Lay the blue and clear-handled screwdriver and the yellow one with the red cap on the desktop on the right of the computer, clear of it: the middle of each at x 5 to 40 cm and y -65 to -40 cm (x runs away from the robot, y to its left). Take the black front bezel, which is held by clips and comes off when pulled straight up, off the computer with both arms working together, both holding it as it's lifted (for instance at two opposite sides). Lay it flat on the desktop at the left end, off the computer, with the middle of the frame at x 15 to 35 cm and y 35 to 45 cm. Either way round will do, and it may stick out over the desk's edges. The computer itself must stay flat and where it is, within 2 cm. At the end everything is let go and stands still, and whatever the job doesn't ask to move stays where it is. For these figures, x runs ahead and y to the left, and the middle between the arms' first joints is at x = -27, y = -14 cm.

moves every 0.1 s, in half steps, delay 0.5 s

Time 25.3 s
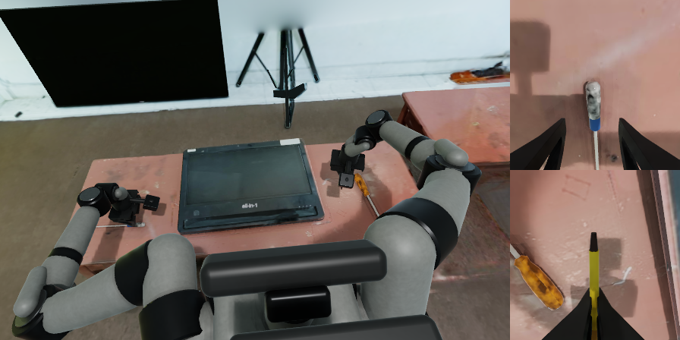C551 R567702402500600500403500524003e585613333 L393715372500600501500501400044e402642283

L496500500
hold
hold
R502506500 L500508500500498500500
R500512500 L502516498498496500500
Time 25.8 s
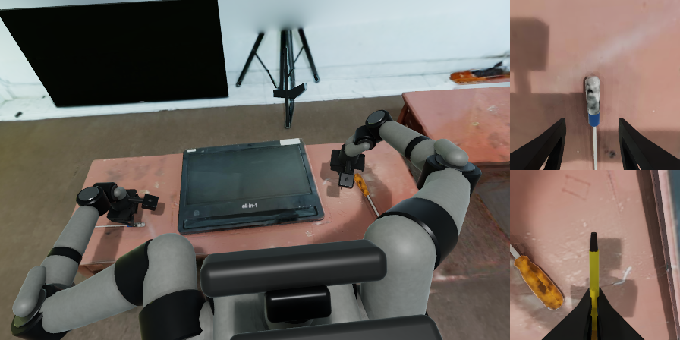C551 R566702402500600500403500524003e585613333 L392714372500600501502501400044e402642283

R498530498 L500528498498494500500
R500544496 L504540498500494500500
R501560494 L504538500
R500566496 L502536502e507510509
R496562496 L500526502e505504509
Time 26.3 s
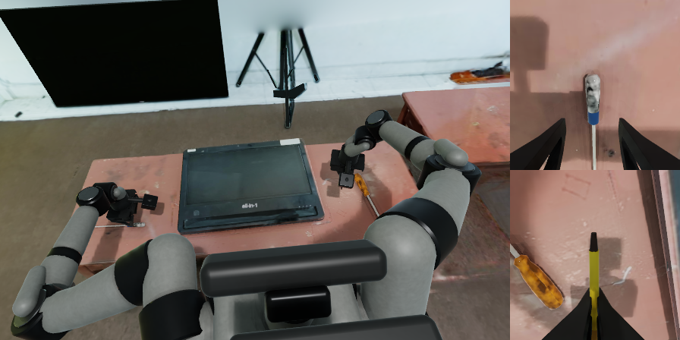C551 R566703402500600500403500524003e585614333 L391715371499600500504500400044e403643283

R497558494 L499514506
R500500500 L500500500500500500500
R500500500 L500500500
R504498504
R502506496
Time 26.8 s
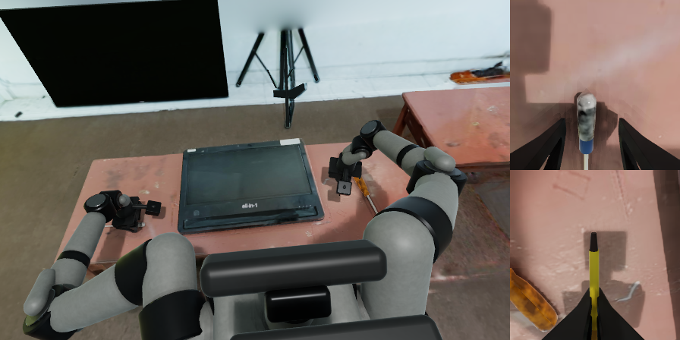C551 R567715402501600500403501524003e583620335 L392725370500600498507498400044e404646284

R499506494
R501506494
R501506494
R501504492
R500502496
